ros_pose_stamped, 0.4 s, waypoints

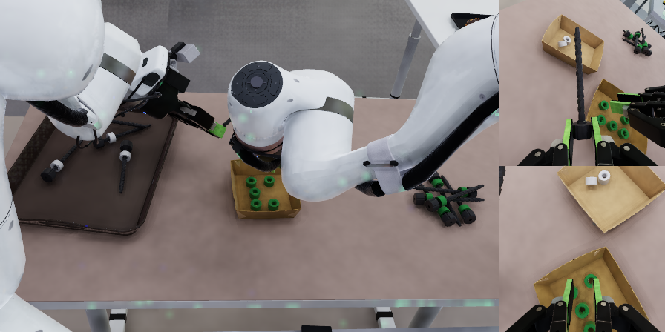R 453 67 64, 48 -16 -86, -41 -91 -6, 28. L 516 168 97, 7 -80 -60, -78 -42 47, 26. Camera -256 197 709, 73 -10 -67, -7 -99 8
right_pose: {position: {x: 0.4527, y: 0.0668, z: 0.0643}, orientation: {x: 0.941, y: -0.212, z: 0.261, w: 0.025}}
right_gripper: {position: 0.0281}
left_pose: {position: {x: 0.5155, y: 0.1684, z: 0.0967}, orientation: {x: 0.814, y: -0.371, z: 0.220, w: 0.388}}
left_gripper: {position: 0.0255}

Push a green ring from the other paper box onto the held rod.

right_pose: {position: {x: 0.4229, y: 0.0874, z: 0.0642}, orientation: {x: 0.924, y: -0.200, z: 0.318, w: 0.073}}
right_gripper: {position: 0.0280}
left_pose: {position: {x: 0.5155, y: 0.1683, z: 0.0967}, orientation: {x: 0.814, y: -0.372, z: 0.220, w: 0.388}}
left_gripper: {position: 0.0001}
